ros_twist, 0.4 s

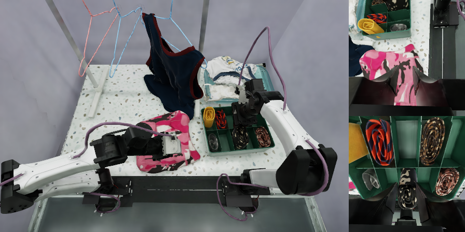R 254 -286 130, 28 3 -96, 10 -100 0, 40. L 111 13 202, 17 -85 -50, -98 -9 -17, 30. Camera -107 12 854, 48 0 -87, 0 -100 0

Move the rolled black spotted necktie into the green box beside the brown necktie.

right_twist: {linear: {x: 0.032, y: 0.001, z: 0.122}, angular: {x: -0.01, y: -0.04, z: 0.01}}
right_gripper: {position: 0.000}
left_twist: {linear: {x: 0.000, y: 0.000, z: 0.000}, angular: {x: 0.00, y: 0.00, z: 0.00}}
left_gripper: {position: 0.030}
